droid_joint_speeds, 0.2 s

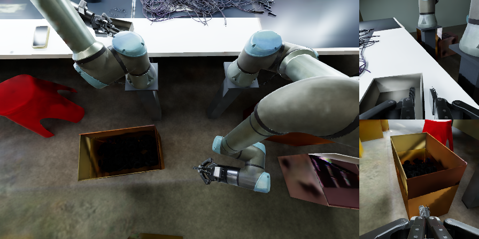R joints -111 -34 117 -182 -141 -100, -462 -8 502, 19 76 -62, 97 -24 0, 0. L joints 124 -63 117 -87 -128 -14, 262 402 664, -22 -88 -42, -95 28 -10, 25. Camera -445 103 1296, 30 -4 -95, -4 -100 3

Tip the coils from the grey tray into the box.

[0.00, 0.00, 0.00, 0.00, 0.00, 0.00, 1.00, 0.02, -0.18, -0.10, 0.19, 0.05, -0.05, 0.73]
